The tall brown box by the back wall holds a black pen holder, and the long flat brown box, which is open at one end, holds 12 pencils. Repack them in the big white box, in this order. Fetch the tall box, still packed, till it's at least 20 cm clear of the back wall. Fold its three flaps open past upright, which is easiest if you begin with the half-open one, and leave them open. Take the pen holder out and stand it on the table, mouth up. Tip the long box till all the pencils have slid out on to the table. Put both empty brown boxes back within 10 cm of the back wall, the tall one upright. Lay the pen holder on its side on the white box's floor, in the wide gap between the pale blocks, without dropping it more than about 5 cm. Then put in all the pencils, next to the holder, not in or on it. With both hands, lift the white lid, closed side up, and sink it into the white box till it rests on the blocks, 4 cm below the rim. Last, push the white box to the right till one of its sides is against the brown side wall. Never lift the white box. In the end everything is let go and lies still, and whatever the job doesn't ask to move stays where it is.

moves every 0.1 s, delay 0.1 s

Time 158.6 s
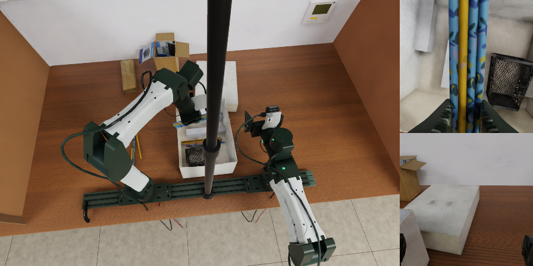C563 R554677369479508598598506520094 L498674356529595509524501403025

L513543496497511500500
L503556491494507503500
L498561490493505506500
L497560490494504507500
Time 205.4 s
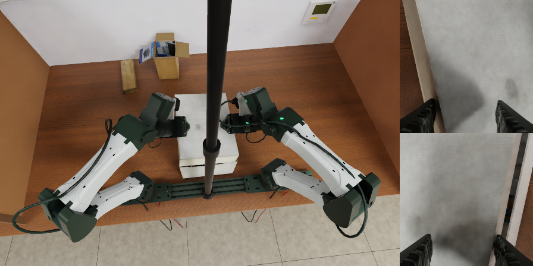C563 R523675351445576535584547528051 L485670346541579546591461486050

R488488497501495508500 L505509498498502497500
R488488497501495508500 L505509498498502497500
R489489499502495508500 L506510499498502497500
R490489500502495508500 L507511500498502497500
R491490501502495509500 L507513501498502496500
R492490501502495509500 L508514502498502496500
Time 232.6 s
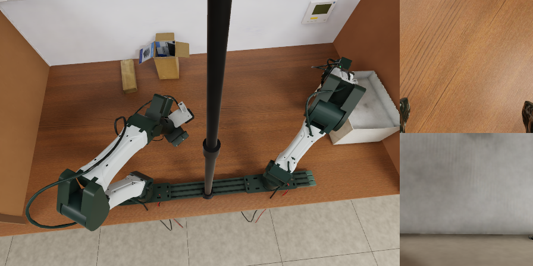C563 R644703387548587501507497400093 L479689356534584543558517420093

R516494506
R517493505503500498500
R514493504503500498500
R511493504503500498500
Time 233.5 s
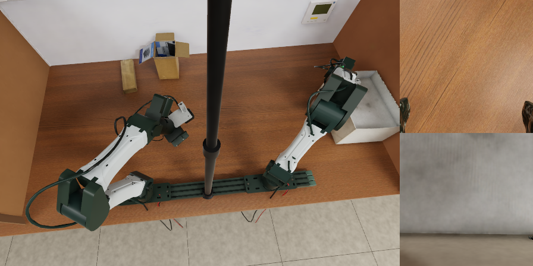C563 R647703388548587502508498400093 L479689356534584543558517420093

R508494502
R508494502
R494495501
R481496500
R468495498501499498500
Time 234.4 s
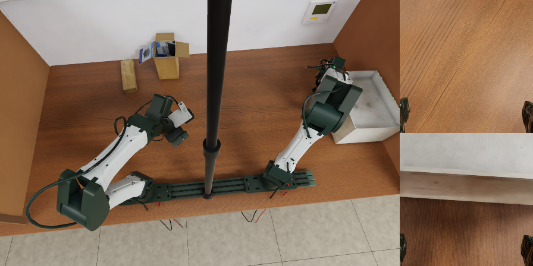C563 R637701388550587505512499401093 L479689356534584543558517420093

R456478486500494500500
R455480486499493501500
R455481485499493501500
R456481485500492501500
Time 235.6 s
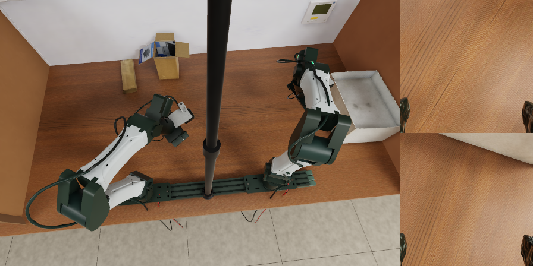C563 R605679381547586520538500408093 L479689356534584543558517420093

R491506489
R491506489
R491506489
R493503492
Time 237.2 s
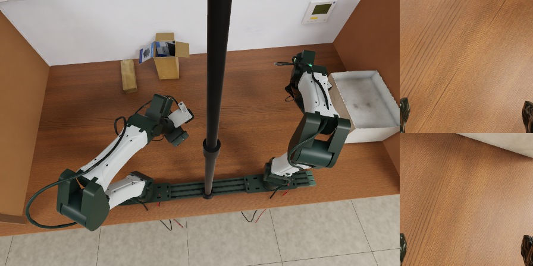C563 R603680378546587518537500407093 L479689356534584543558517420093

hold
hold
hold
hold
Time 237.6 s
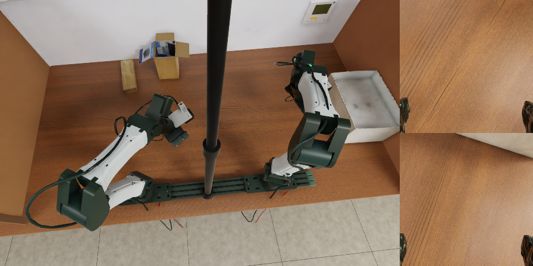C563 R603680378546587518537500407093 L479689356534584543558517420093

done
